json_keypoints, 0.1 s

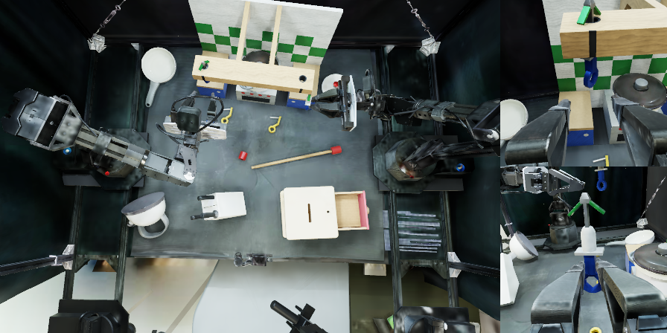R 122 -136 226, -2 99 10, 100 3 -8, 10. L 113 153 280, 98 -12 -18, -12 -99 0, 37. Camera -200 22 1029, 18 1 -98, 2 -100 -1
{"right": {"points": [124.0, -255.8, 214.2, 106.8, -136.8, 227.6, 136.8, -136.0, 225.1]}, "left": {"points": [-4.2, 167.8, 301.9, 109.4, 124.6, 280.5, 116.5, 181.5, 280.3]}}

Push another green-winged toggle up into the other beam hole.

{"right": {"points": [145.4, -234.9, 206.3, 126.0, -118.6, 230.8, 146.0, -116.9, 230.6]}, "left": {"points": [-5.4, 165.1, 302.8, 108.0, 121.2, 282.3, 115.6, 177.3, 282.3]}}
